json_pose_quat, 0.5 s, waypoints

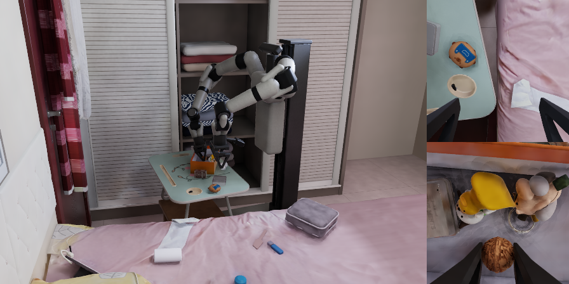R 289 -178 33, -21 10 -97, 39 92 1, 29. L 356 238 183, 1 0 -100, 14 99 0, 79. Camera 927 1695 851, -33 -88 -34, -94 35 0
{"right": {"position": [0.289, -0.178, 0.033], "rotation": [0.115, -0.195, -0.974, -0.029], "gripper": 0.029}, "left": {"position": [0.356, 0.238, 0.183], "rotation": [0.003, 0.073, 0.997, 0.000], "gripper": 0.079}}

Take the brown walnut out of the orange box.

{"right": {"position": [0.279, -0.147, 0.125], "rotation": [0.113, -0.252, -0.960, -0.034], "gripper": 0.000}, "left": {"rotation": [0.004, 0.072, 0.997, 0.000], "gripper": 0.080}}
